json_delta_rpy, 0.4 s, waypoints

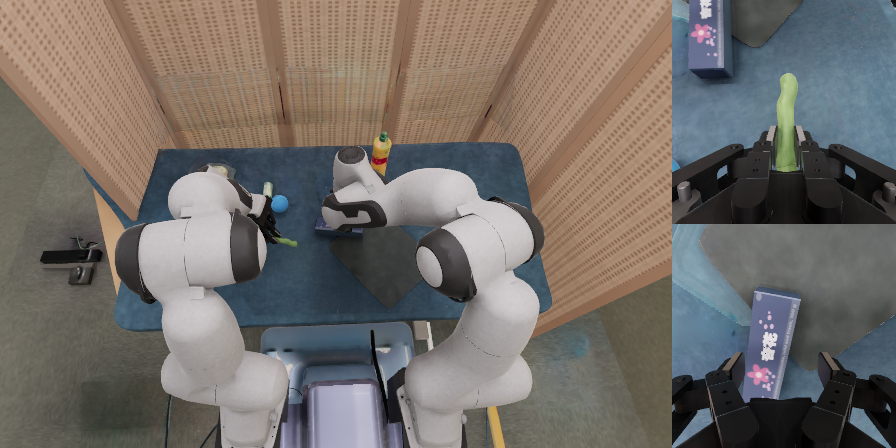R 504 -14 110, 0 -1 -100, -100 -5 0, 64. L 448 215 92, -10 -50 -86, -98 21 -1, 15. Camera -102 42 1176, 48 -2 -87, 0 -100 2

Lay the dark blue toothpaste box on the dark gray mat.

{"right": {"position": {"x": 23.9, "y": 28.2, "z": -12.7}, "rotation": {"roll": 0.5, "pitch": 0.7, "yaw": -5.0}, "grip": 0.77}, "left": {"position": {"x": 0.3, "y": 0.0, "z": 0.2}, "rotation": {"roll": 0.0, "pitch": 0.0, "yaw": 0.1}, "grip": 0.00}}
